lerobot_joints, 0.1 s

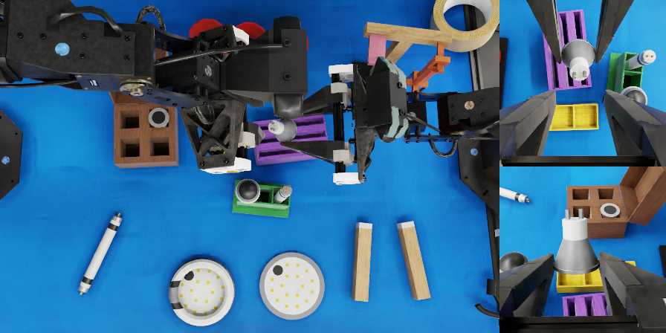R joints -1 -10 55 -2 -26 0, 8 -56 173, 1 94 -33, 100 0 3, 32. L joints 1 2 5 0 51 1, 6 -11 237, 0 -53 -85, -100 0 0, 34. Camera -145 21 757, 17 -4 -98, -1 -100 4
{"right_j1.pos": -1.0, "right_j2.pos": -10.2, "right_j3.pos": 55.3, "right_j4.pos": -2.5, "right_j5.pos": -25.8, "right_j6.pos": 0.0, "right_grip.pos": 52, "left_j1.pos": 0.9, "left_j2.pos": 2.2, "left_j3.pos": 4.5, "left_j4.pos": -0.4, "left_j5.pos": 50.9, "left_j6.pos": 0.7, "left_grip.pos": 55}

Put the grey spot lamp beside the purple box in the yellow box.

{"right_j1.pos": -0.5, "right_j2.pos": -9.4, "right_j3.pos": 56.1, "right_j4.pos": -2.6, "right_j5.pos": -30.3, "right_j6.pos": 2.2, "right_grip.pos": 41, "left_j1.pos": 0.9, "left_j2.pos": 2.3, "left_j3.pos": 4.5, "left_j4.pos": -0.4, "left_j5.pos": 50.9, "left_j6.pos": 0.7, "left_grip.pos": 56}
